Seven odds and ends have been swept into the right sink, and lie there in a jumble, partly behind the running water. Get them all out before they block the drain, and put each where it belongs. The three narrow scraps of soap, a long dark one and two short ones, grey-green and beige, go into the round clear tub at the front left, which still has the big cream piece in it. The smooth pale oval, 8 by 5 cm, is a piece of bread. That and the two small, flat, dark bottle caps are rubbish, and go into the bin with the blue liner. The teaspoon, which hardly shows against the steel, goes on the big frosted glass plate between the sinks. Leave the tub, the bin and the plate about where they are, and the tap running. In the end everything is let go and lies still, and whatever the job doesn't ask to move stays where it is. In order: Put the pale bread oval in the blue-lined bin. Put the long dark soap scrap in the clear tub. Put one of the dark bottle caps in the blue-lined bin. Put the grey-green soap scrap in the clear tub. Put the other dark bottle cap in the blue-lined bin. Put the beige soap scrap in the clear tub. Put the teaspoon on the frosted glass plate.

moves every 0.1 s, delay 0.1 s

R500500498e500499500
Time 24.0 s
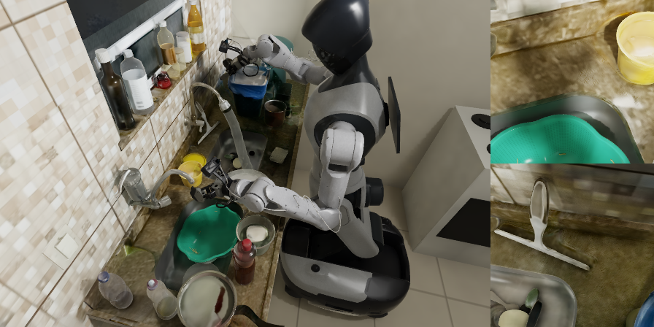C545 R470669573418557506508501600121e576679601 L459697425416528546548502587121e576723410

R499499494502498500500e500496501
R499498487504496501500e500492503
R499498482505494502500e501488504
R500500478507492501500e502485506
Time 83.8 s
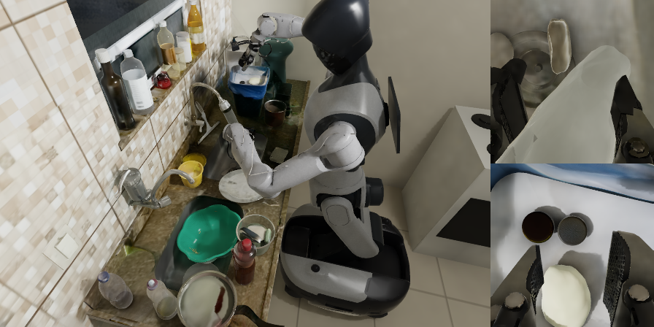C545 R496684618454588491482500598041e602629607 L503757519518591538589501455049e519693422

L499508507e493488509
L497507504498502501500
L498506504
L500505505499502501500
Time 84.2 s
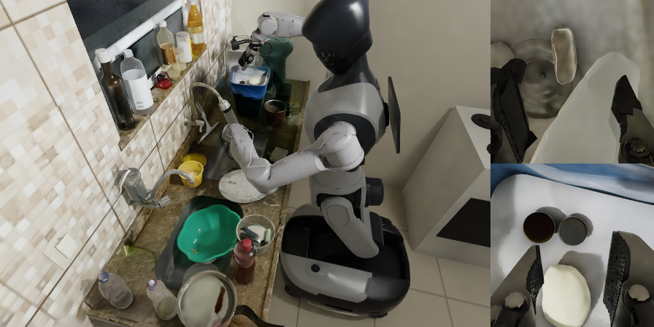C545 R496684618453588491481500598041e602629607 L502760521519591536588500453049e518690426

L500504503
L500504504e494489507
L499505505499501500500e493487509
L497504502
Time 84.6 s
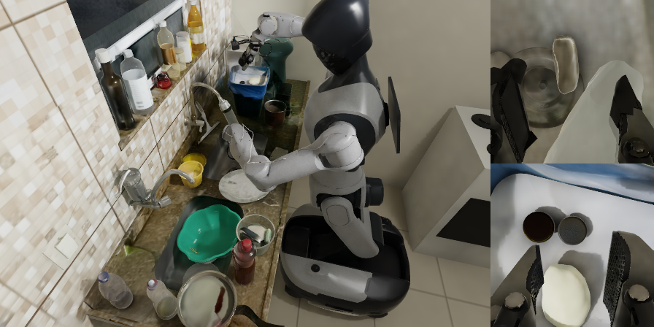C545 R496684618453588491481500598041e602629607 L502762522519591536588500452049e517689428

L499502502
hold
hold
hold
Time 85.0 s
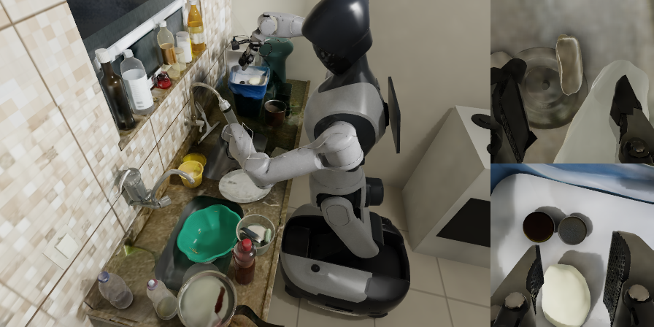C545 R496684618453588492482500598041e602629607 L502763523519592534587500451049e516688430

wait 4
L499511500498499501500
L497522499496497502500
L499526498495497502500
L500524498495497502500
L500521500496497501500
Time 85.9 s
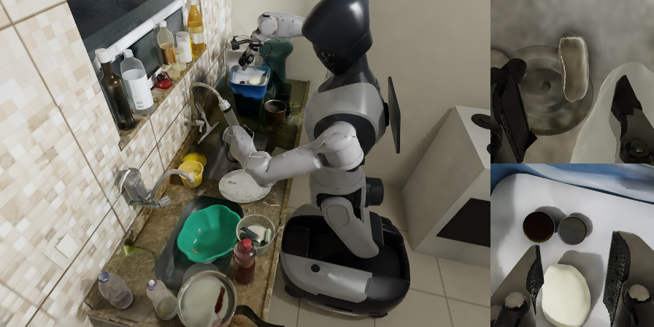C545 R496684618453588492482500598041e602629607 L500770523515594530589500454049e518689434

L501519499497497501500e502499510
L501516499e500498507
L500513498
L499511500
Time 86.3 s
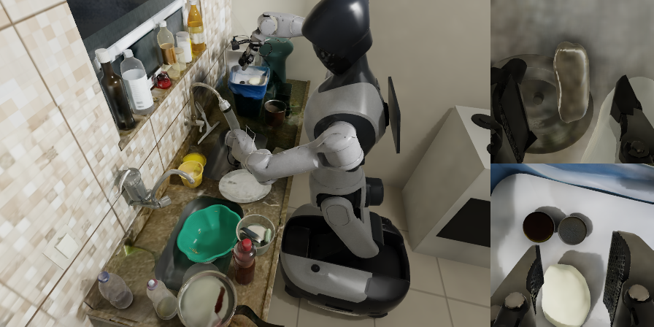C545 R496684618453588492482500598041e602629607 L501777523513595527590500457049e519690437

L500511500
L502507499499500500460
L502503499499500500460
L501501500500499500462
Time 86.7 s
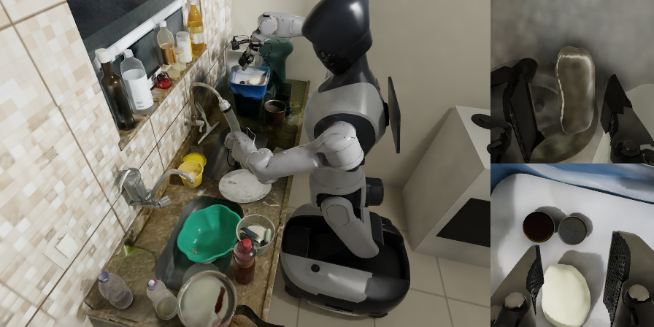C545 R496684618453588492482500598041e602629607 L500780523513595527590500457028e520690438

L501501500500499500482
L501501499500500500482
L500501499500500500482
L501489499
